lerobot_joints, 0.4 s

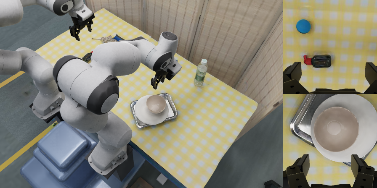R joints 0 -19 -1 -150 1 125 44, 383 -253 222, -10 2 -99, -99 1 10, 57. L joints 1 -42 0 -154 -1 112 45, 325 251 312, 0 -2 -100, -100 -2 0, 85. Camera -200 -613 1207, 41 34 -85, 64 -77 0
{"right_j1.pos": 0.0, "right_j2.pos": -18.7, "right_j3.pos": -0.9, "right_j4.pos": -149.6, "right_j5.pos": 0.8, "right_j6.pos": 125.0, "right_j7.pos": 44.1, "right_grip.pos": 67, "left_j1.pos": 0.8, "left_j2.pos": -41.5, "left_j3.pos": -0.2, "left_j4.pos": -153.9, "left_j5.pos": -1.2, "left_j6.pos": 112.3, "left_j7.pos": 45.0, "left_grip.pos": 100}

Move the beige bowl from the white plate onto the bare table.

{"right_j1.pos": -0.7, "right_j2.pos": -4.8, "right_j3.pos": -1.7, "right_j4.pos": -143.9, "right_j5.pos": -0.3, "right_j6.pos": 128.9, "right_j7.pos": 42.0, "right_grip.pos": 54, "left_j1.pos": 0.8, "left_j2.pos": -41.5, "left_j3.pos": -0.2, "left_j4.pos": -153.9, "left_j5.pos": -1.2, "left_j6.pos": 112.3, "left_j7.pos": 45.0, "left_grip.pos": 100}
